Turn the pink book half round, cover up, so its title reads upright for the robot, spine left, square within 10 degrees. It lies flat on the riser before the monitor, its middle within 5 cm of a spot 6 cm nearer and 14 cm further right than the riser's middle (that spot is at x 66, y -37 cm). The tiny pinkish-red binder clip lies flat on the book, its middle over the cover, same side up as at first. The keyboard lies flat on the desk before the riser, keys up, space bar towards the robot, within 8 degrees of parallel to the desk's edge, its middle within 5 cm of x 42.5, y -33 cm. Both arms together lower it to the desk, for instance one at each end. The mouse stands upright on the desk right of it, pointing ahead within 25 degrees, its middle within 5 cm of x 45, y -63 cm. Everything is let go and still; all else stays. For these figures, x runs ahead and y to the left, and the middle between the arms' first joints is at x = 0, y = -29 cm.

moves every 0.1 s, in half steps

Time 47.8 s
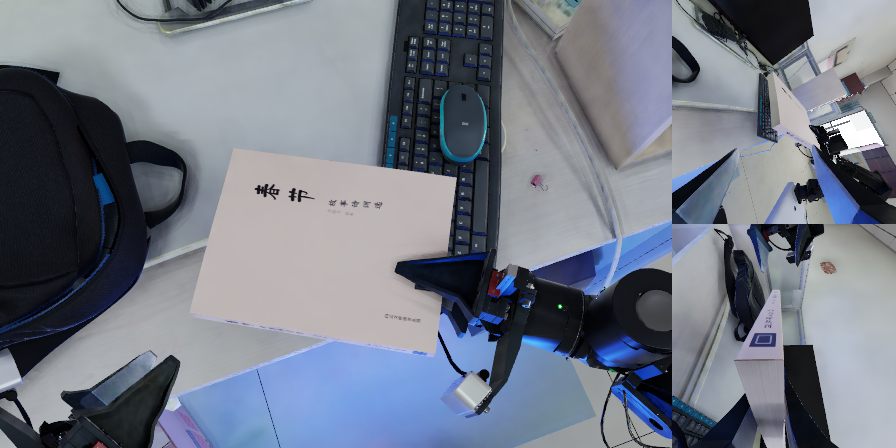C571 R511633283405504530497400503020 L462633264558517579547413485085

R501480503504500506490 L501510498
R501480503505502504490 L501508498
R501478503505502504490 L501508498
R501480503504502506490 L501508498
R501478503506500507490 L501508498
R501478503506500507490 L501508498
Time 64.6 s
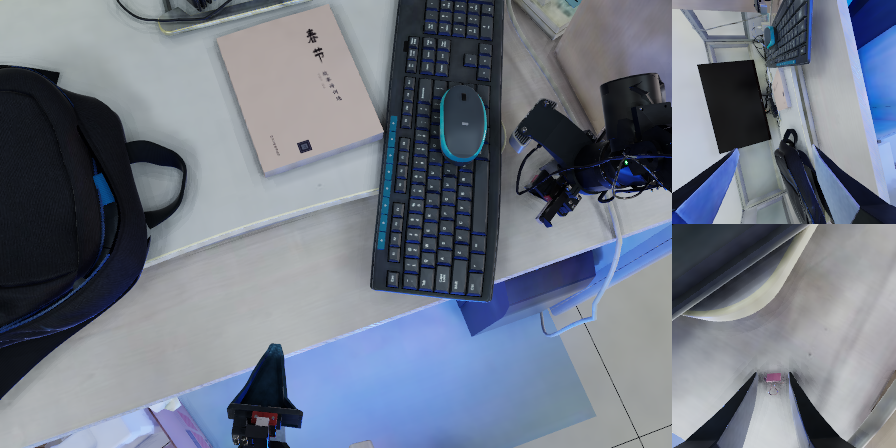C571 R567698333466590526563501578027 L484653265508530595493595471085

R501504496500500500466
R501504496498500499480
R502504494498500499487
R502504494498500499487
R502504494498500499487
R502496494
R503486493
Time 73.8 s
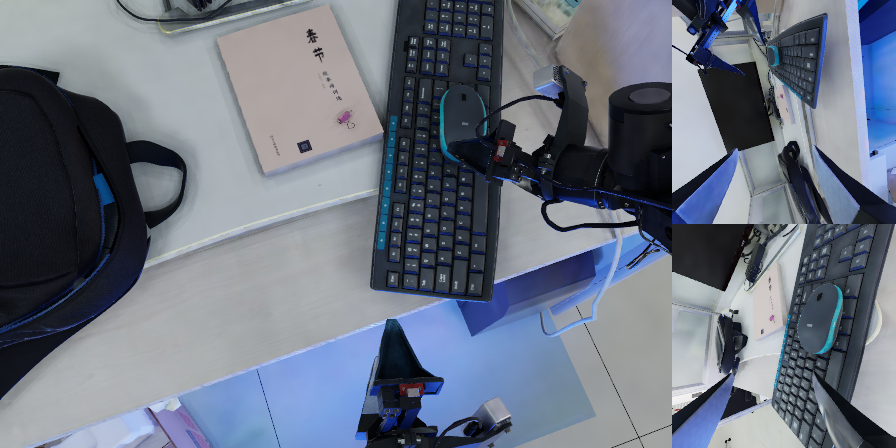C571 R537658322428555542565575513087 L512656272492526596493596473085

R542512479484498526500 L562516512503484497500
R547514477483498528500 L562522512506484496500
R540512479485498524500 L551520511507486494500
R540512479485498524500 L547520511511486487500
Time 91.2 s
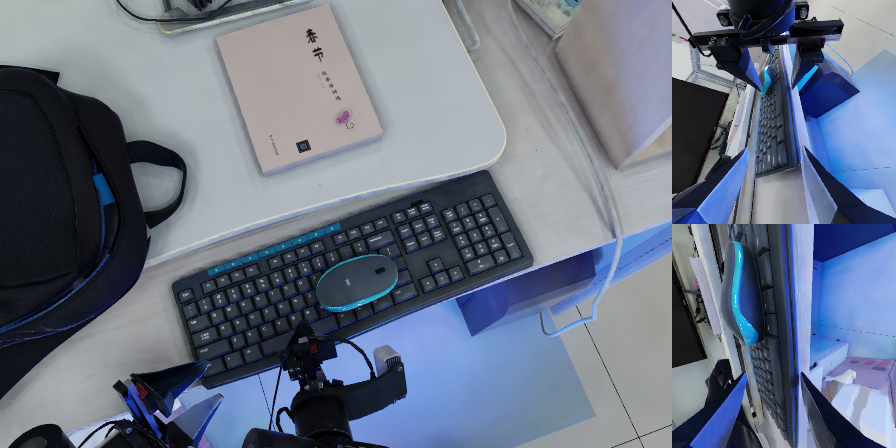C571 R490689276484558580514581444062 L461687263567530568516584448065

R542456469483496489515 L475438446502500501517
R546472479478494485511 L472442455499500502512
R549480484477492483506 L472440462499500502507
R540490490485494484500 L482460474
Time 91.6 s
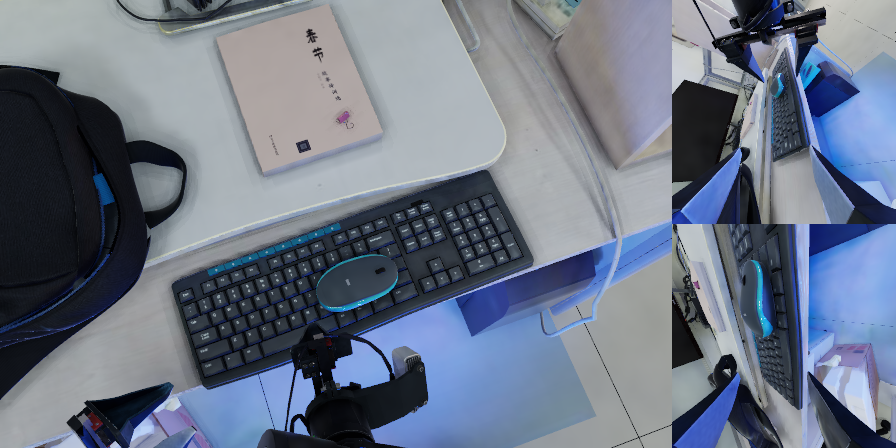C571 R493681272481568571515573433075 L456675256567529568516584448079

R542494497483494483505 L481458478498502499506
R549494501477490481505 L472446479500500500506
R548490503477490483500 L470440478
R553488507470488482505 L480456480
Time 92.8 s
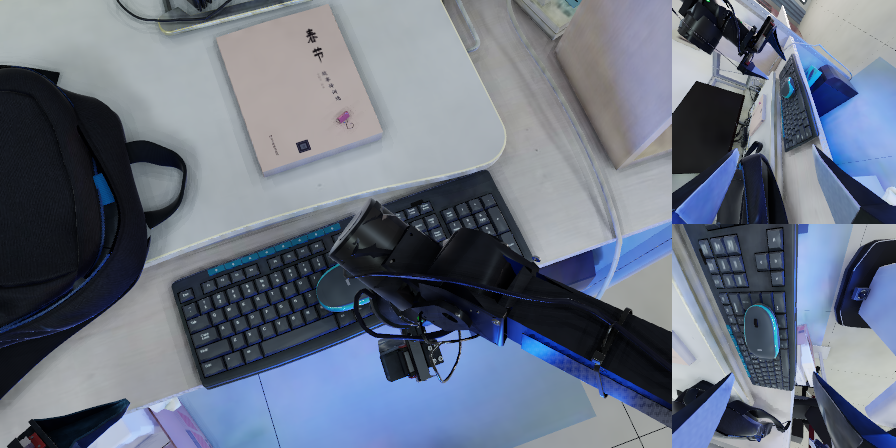C571 R508672285478597514531520407086 L450663251567530568516584448085

R526516504473488486500 L498494499
R525516501477488487500 L497494501
R525516497480490486500 L497492501
R523514496482490487500 L498494499
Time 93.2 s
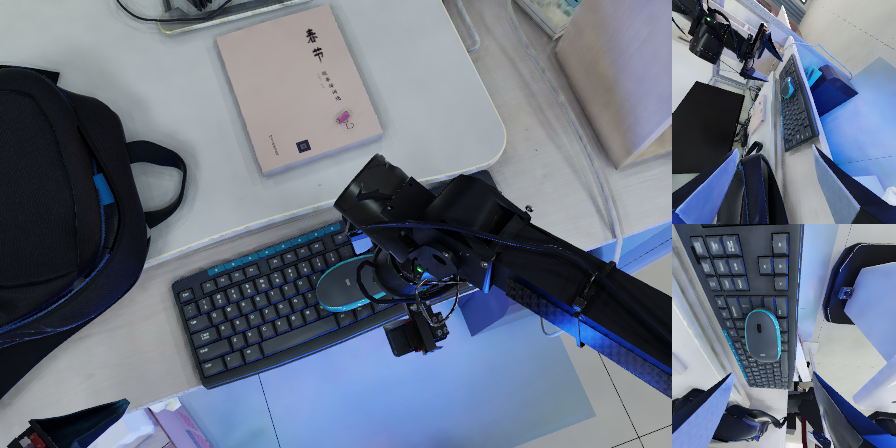C571 R509672288479598502535509407086 L450663251567530568516584448085

R524514494483492487500 L498494499
R524514494483492487500 L498494499
R523514496483492489500 L498494499
R522514491487494489500 L498494499
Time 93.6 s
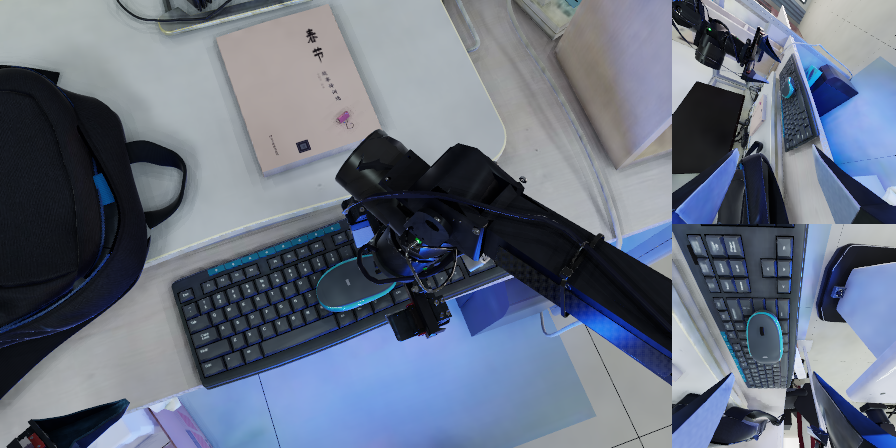C571 R509672291479598495537503407086 L450663251567529568516584448085

R520512486492496488500 L498494499
R519510484493496489500 L497496501
R517512483495496490500
R517512483493496489500
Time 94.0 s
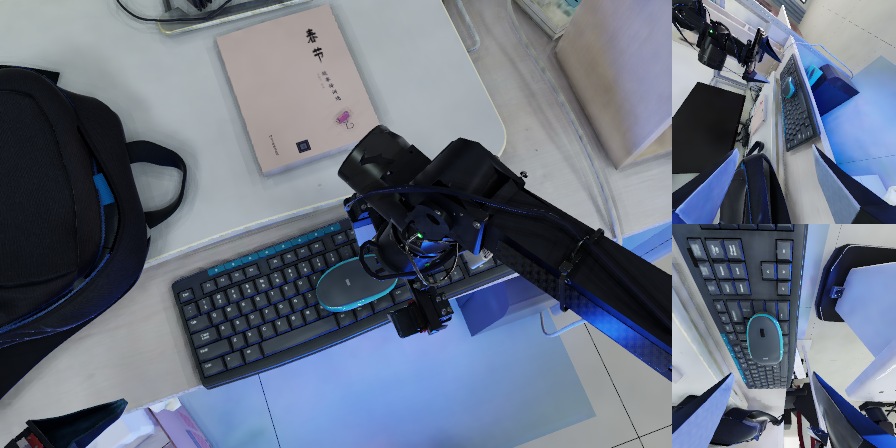C571 R510672291480598494537502407086 L449663251567529568516584448085

R517512483493496489500
R517512483495496490500
R517512483495496490500
R517512483495496490500
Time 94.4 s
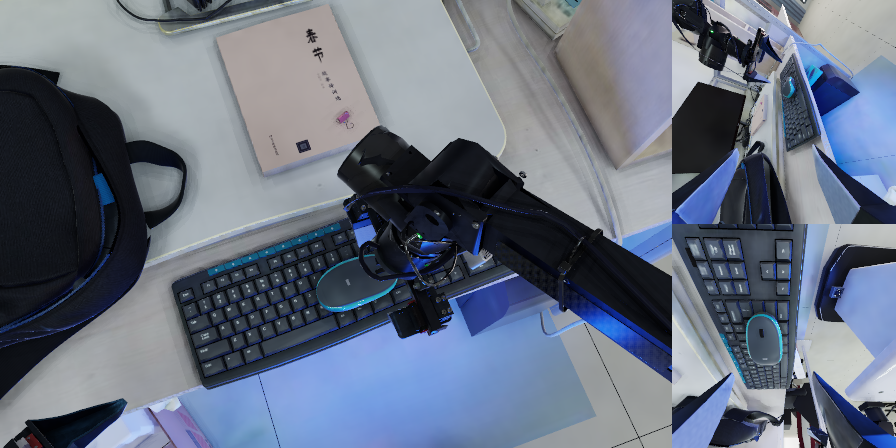C571 R510672291480598494537502407086 L449663251567529568516584448085

R516510485495496490500
R518510486495496490500
R518510486495496490500
R516510485495496490500
R516510485495496490500
R518510486495496490500
R518510486495496490500
R516510485495496490500
R518510486495496490500
R518510486495496490500
R516510485495496490500
R519510484495496490500
R518510486495496490500
R516512485495496490500
R516510485495496490500
R518510486495496490500
R516510485495496490500
R516510485495496490500
R518510486495496490500
R519510484495496490500
R518512486495496490500
R516512485495496490500
R516510485495496490500
R516510485495496490500
R518510486495496490500
R518510486495496490500
R518510486495496490500
R516510485495496490500
R518510486495496490500
R513510488496496492500
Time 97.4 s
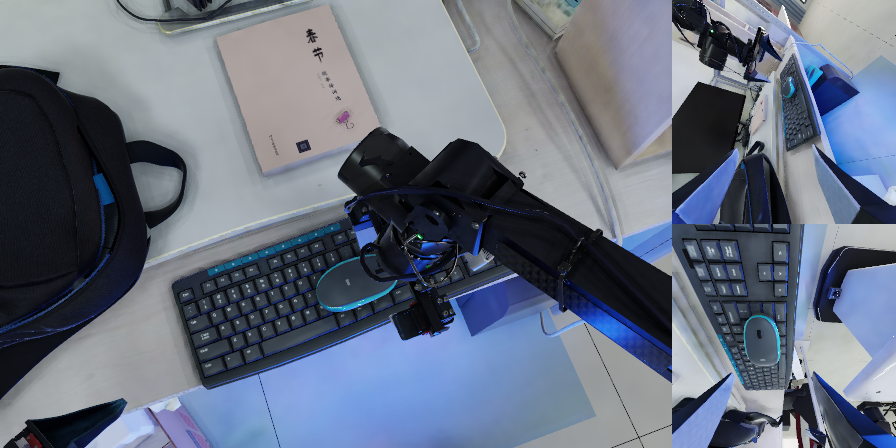C571 R510673290481598493537501407086 L449663251567529568516584448085

R512510490496496492500
R512508490496498492500
R512508490496498492500
R511508489496498492500
R511508489496498492500
R511508489496498492500
R512508490496498492500
R512508492496498494500
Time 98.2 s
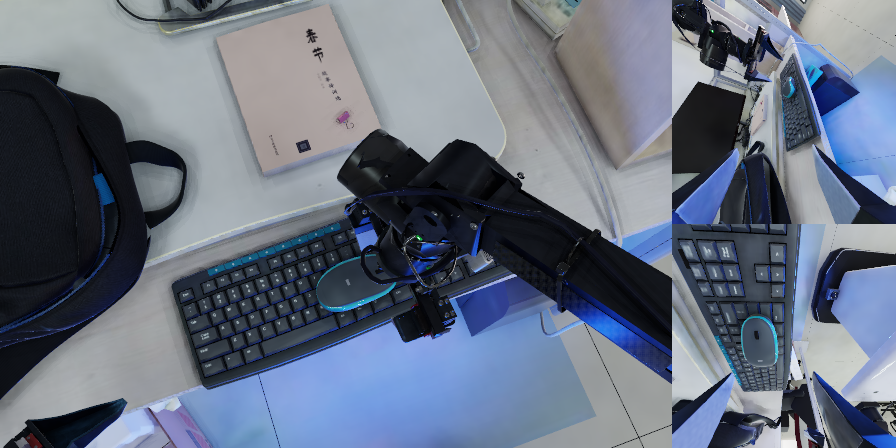C571 R511673289482598492538499407086 L449663251567529568516584448085

R508506495
R508506495
R508506496
R508506496
R508506496
R508506496
R508506496
R508506496
R508506496
R508506496
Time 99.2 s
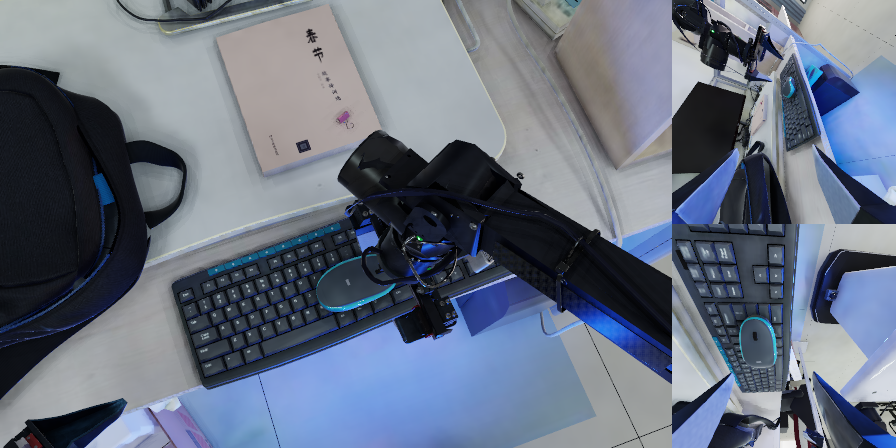C571 R511673289483598491538498408086 L449663251567529568516584448085

R505504498
hold
hold
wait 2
R494508504501500496500
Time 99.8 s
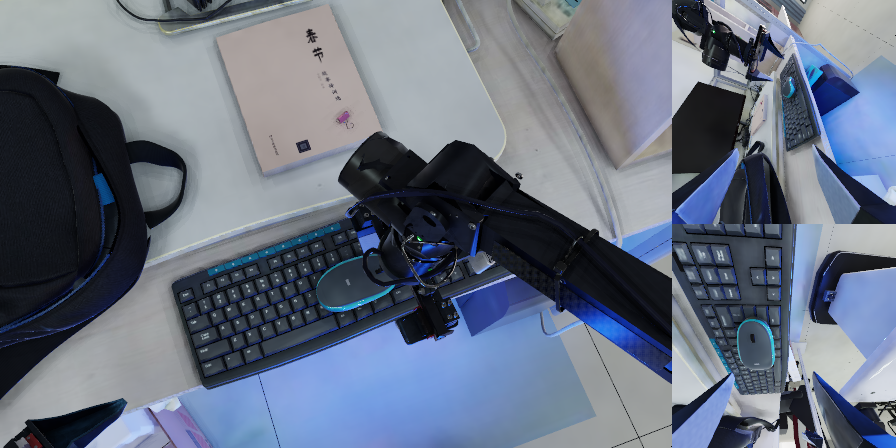C571 R511674289484598491539498408086 L449663251567529568516584448085

R487514512504500495500
R478530519505500491500
R471540525504500489500
R472550524504500489500
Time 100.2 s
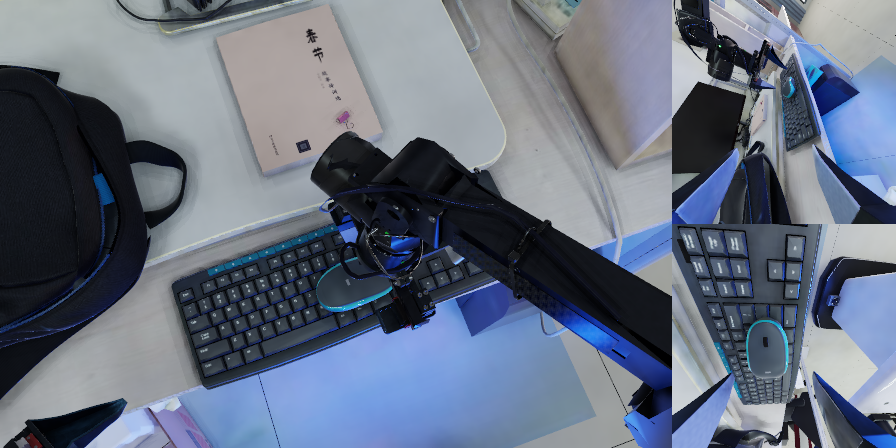C571 R507680293489599493540498408086 L449663251567529568516584448085

R478554519504502491500
R487546512504502495500
R493538506
R497524503
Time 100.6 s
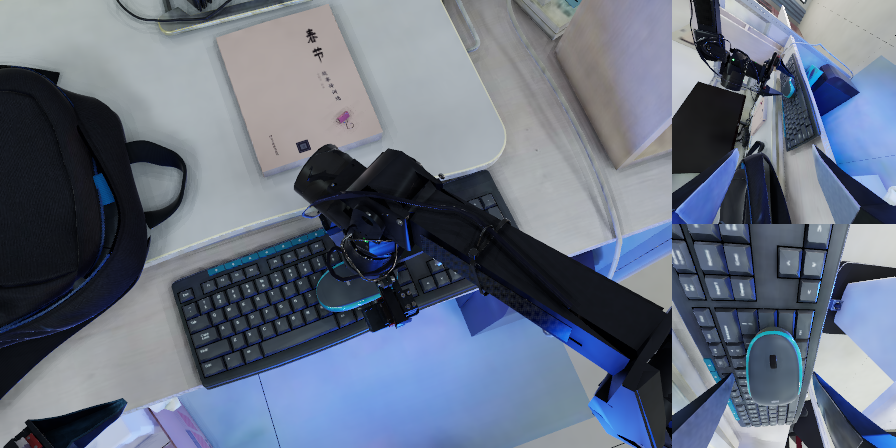C571 R505689295492599494539497408086 L449663251567529568516584448085

R497518501
R497510501
hold
R500500500500500500460
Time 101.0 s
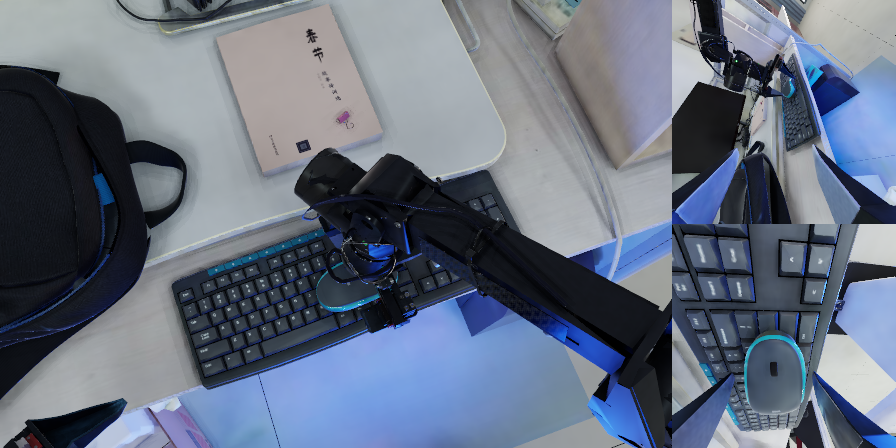C571 R505691295492599494539498408080 L449663251567529568516584448085

R500500500500500500460
R500500500500500500460
R497500501500502500460
R497500501500502500460
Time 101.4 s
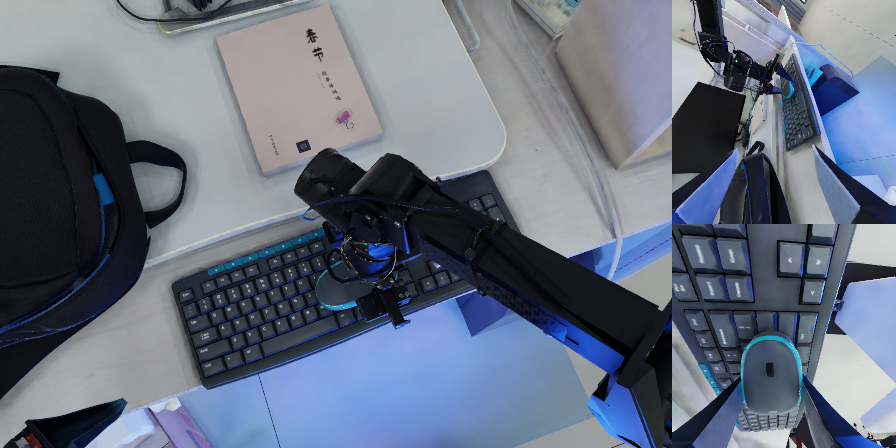C571 R505691295492599494539497408058 L449663251567529568516584448085

R497500501502502501460
R502490501
R503480503
R507460503
R511442506
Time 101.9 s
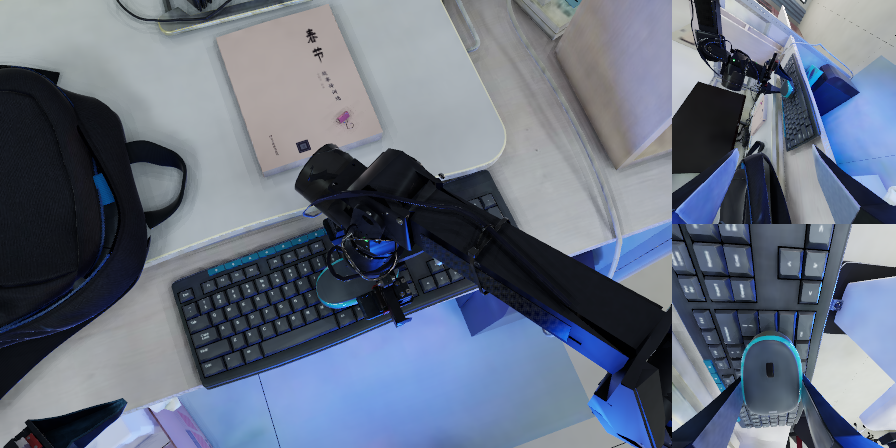C571 R505687295492599494539497408058 L449663251567529568516584448085

R511444504
R511456504
R508474501
R504484501
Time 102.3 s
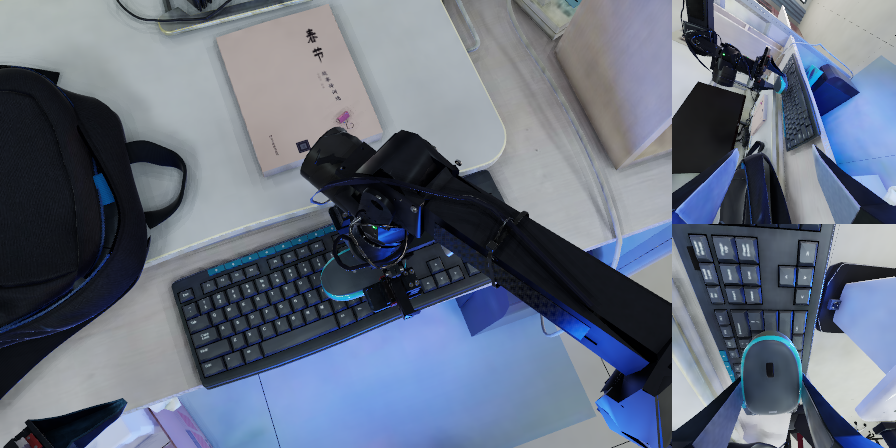C571 R507682296492599494538497408058 L449663251567529568516584448085

R500488500
R499488502
R500490500
R500490500
R499490502
R500490500
R499490502
R499490502
R499490502
R499490502
R499490502
R507490505502494501490
R516490508502490501490
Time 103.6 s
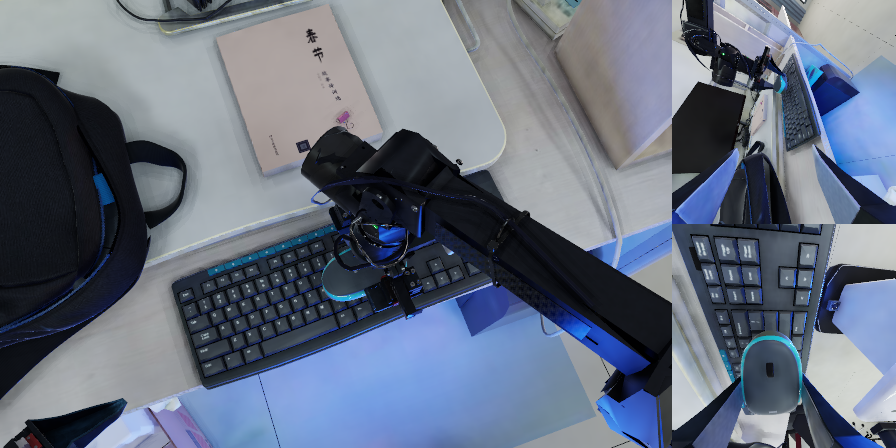C571 R507681296492600494541497409058 L449663251567529568516584448085

R537490516503478499490
R554492522503468499490
R566494529504460500490
R570494531504456500490
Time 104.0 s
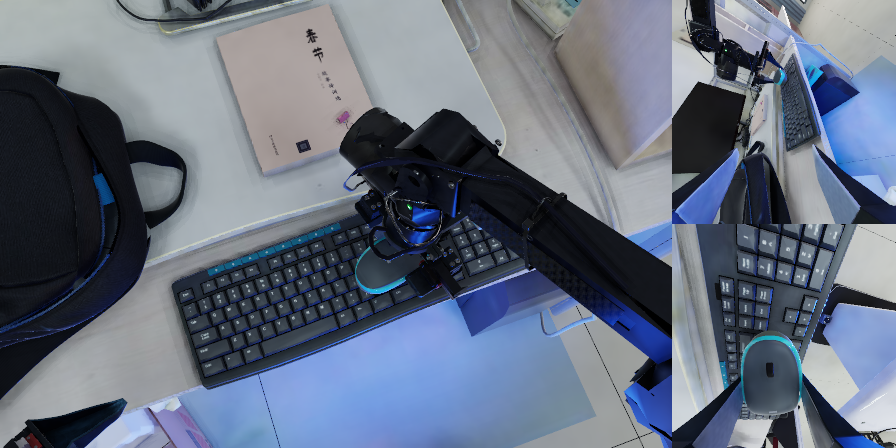C571 R518681300495600492557497418058 L449663251567529568516584448085

R544494521504470500490
R544494519504468500490
R552496520503462499490
R542494518503472499490
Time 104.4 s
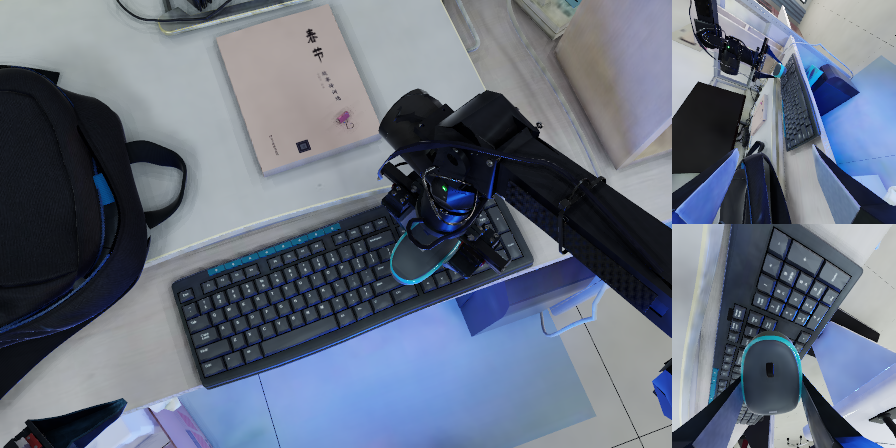C571 R527680304496600493572498431058 L449663251567529568516584448085

R549494523503470499490
R557496519503462499490
R542496514503470499490
R547498522504470500490
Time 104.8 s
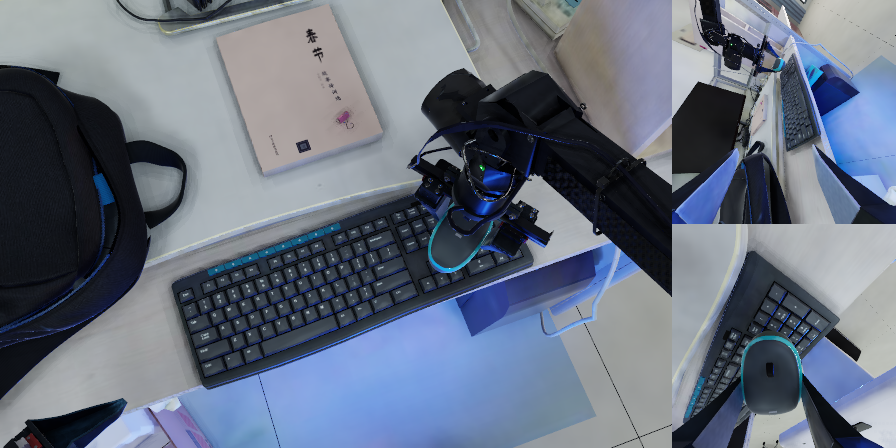C571 R537680308498600493584497445058 L449663251567529568516584448085

R552500526503460499490
R561500531504454501490
R569502539504454500490
R565504537504452500490
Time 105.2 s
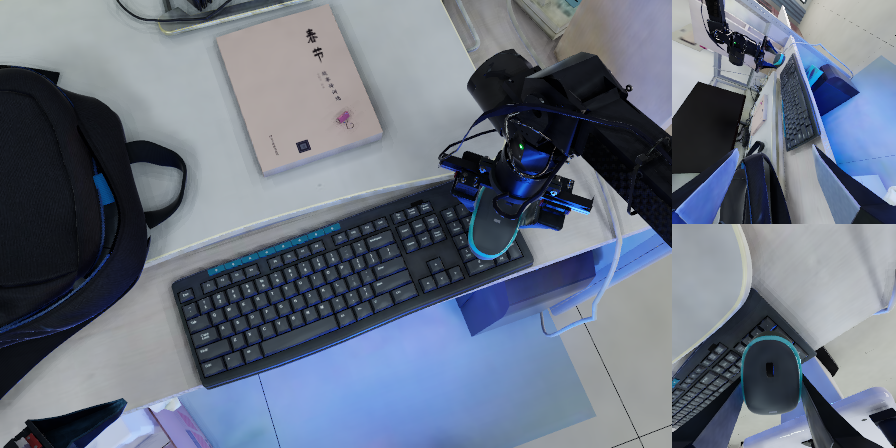C571 R549681314499600493595498468058 L449663251567529568516584448085

R562506538504450500490
R559508535504450501490
R561508536503452499490
R559518535503452499490
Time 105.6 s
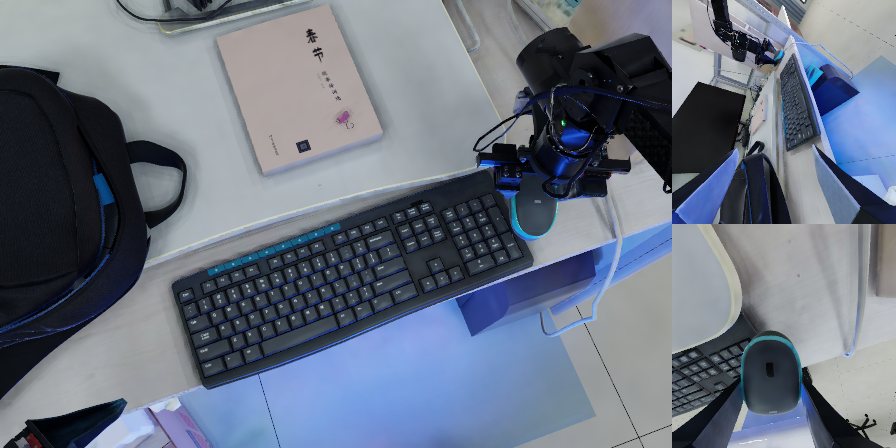C571 R561682321500600495600500497058 L449663251567529568516584448085

R558526533503450499490
R548540527502456501490
R537552520500462500490
R521554512500472500490
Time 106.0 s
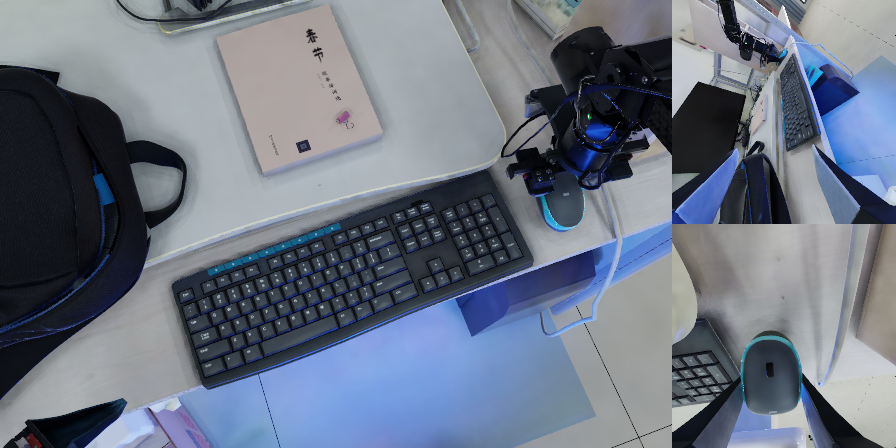C571 R570690325501600495598500522058 L449663251567529568516584448085

R510548508502482501490
R502532505502492501490
R500522504
R499510502
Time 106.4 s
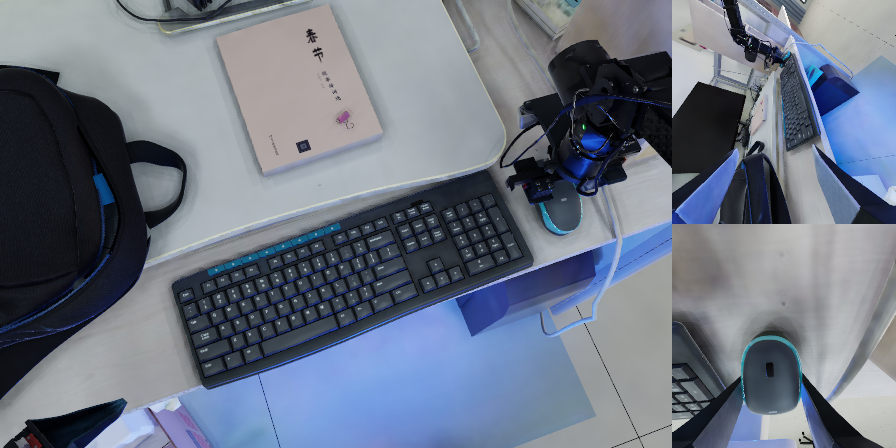C571 R571695325501600496596500527058 L449663251567529568516584448085

R499506502
R499506502500500500515
R499506502500500500515
R500506500500500500513
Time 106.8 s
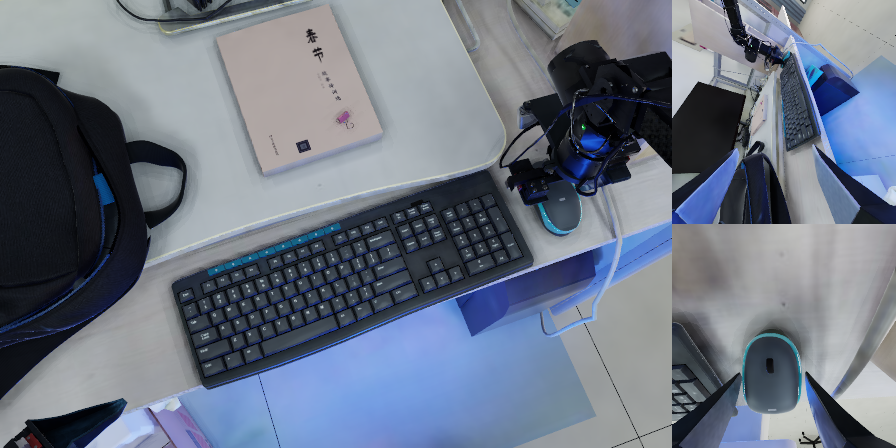C571 R571695325501600496596500527070 L449663251567529568516584448085

R500504500
hold
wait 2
R500492500504500501500
R501478498
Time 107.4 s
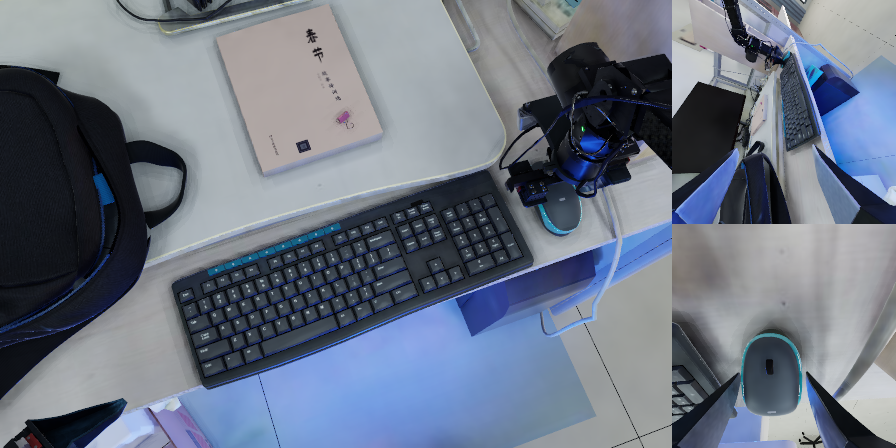C571 R571695325501600496596500527071 L449663251567529568516584448085

R500446496511500504500
R499420491518500504500
R497410480524496509505
R496414471528490511505
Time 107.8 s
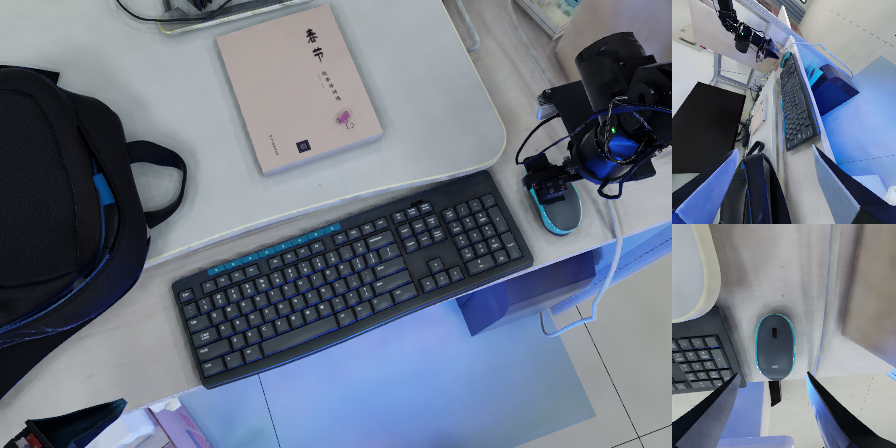C571 R572681322498600508596500528074 L449663251567529568516584448085

R489420466534484513508
R486424465537480516506
R483430466537478516508
R483434470535478515505
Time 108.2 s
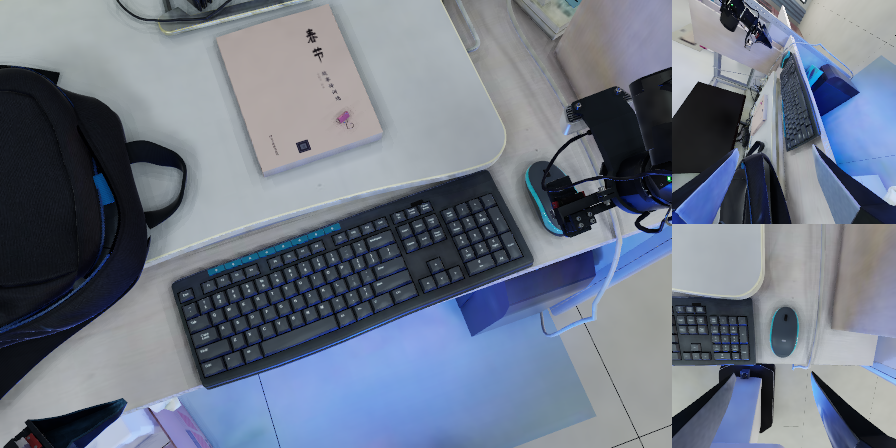C571 R571667314488595528592500539084 L449663251567529568516584448085

R484452479526484512500
R487468489518488509500
R489486496509494505500
R491492501505496504500
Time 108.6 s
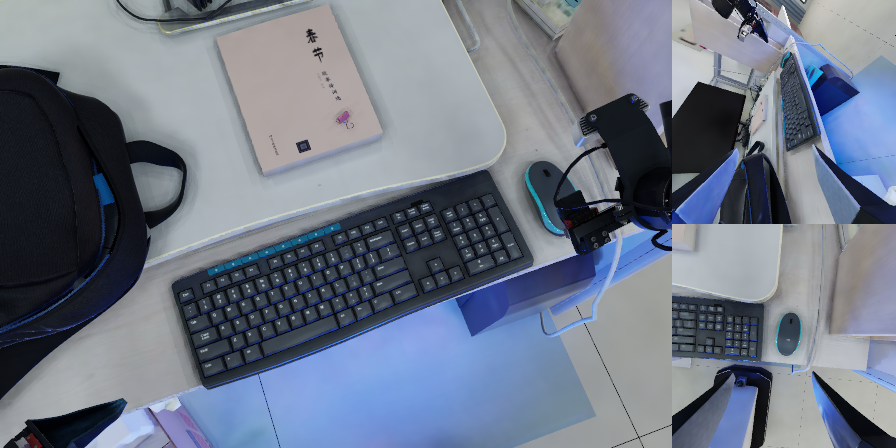C571 R570662312483592536590499544085 L449663251567529568516584448085

R492496504
R492496504
R493496502
R493496502
R492496504
R492496504
R492496504
R492496504
R492496504
R492496504
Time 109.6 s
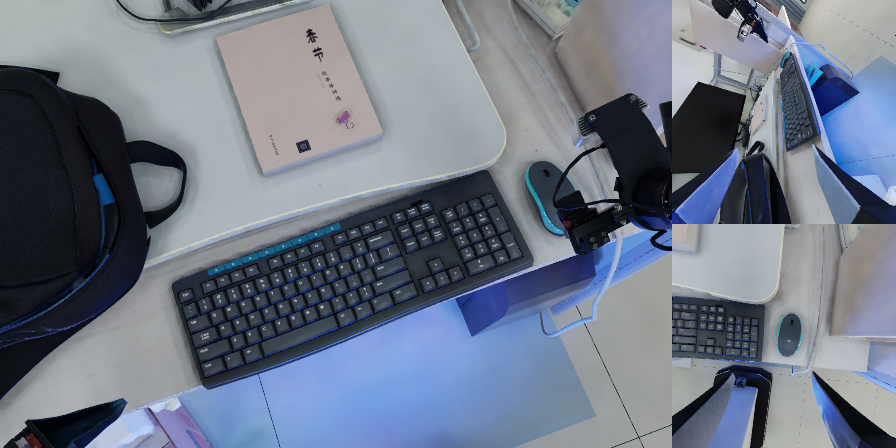C571 R569662312482591537589499545085 L449663251567529568516584448085

R495496502
hold
hold
hold
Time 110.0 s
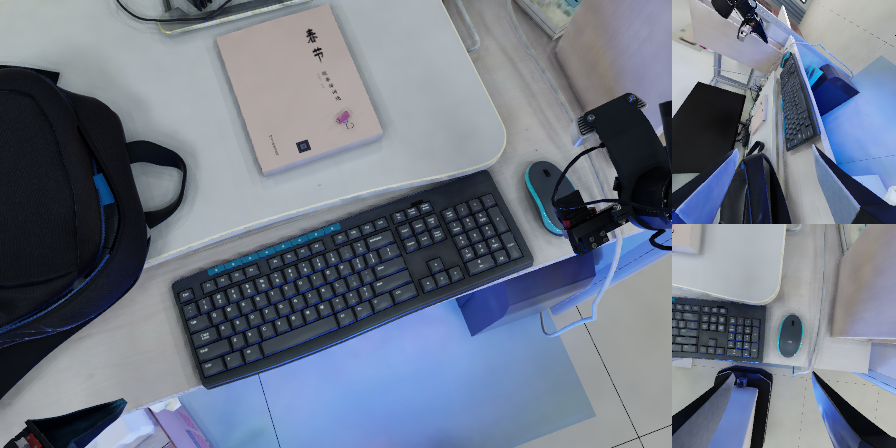C571 R569662312482591537589500545085 L449663251567529568516584448085

hold
hold
hold
hold
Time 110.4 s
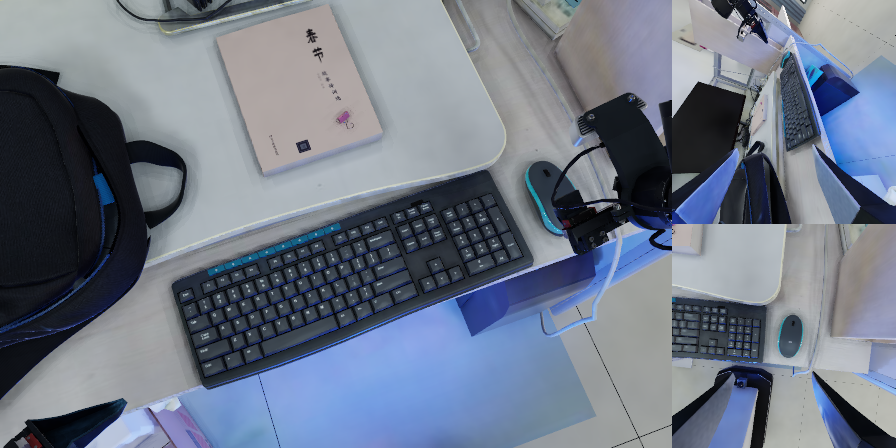C571 R569662312481591537589500545085 L449663251567529568516584448085

hold
hold
hold
hold
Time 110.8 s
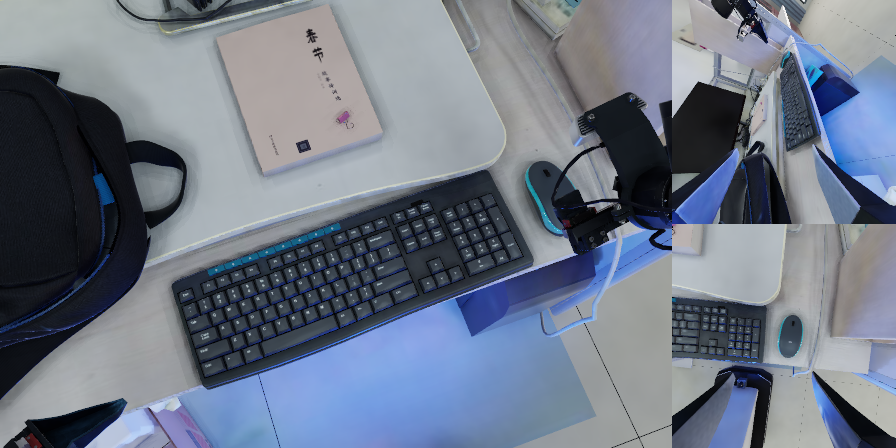C571 R569662312481591537589500545085 L449663251567529568516584448085

hold
hold
hold
hold
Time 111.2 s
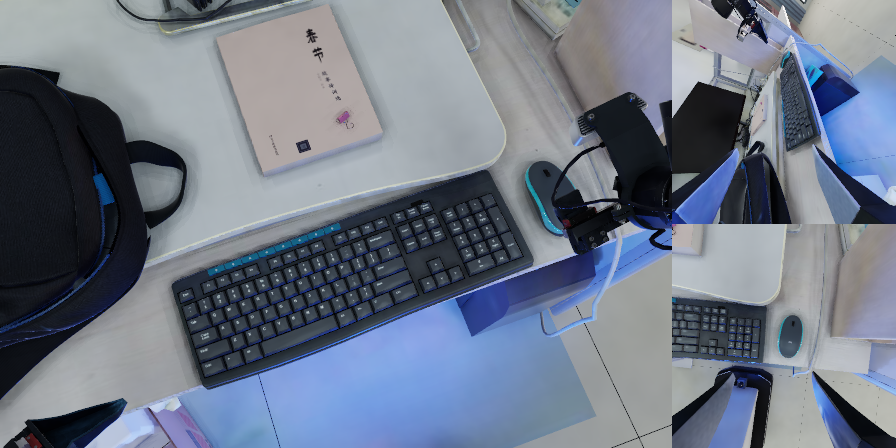C571 R569662312481591537589500545085 L449663251567529568516584448085

done
